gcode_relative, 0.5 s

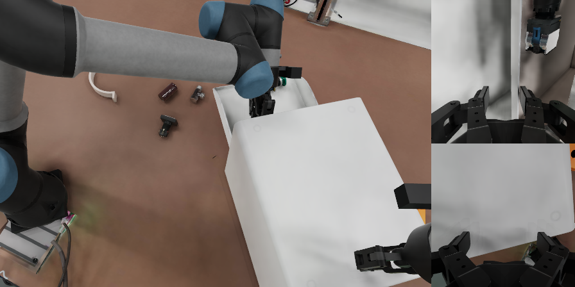R 141 -239 322, -3 -2 -100, 39 -92 1, 85. L 369 46 162, -70 -28 -66, -53 -42 74, 40. Camera -1 -1 832, 39 18 -90, 41 -91 0

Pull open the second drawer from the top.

T2 G91 G1 X22.0 Y17.0 Z1.0 A1.7 B-2.6 C0.1 S40.4
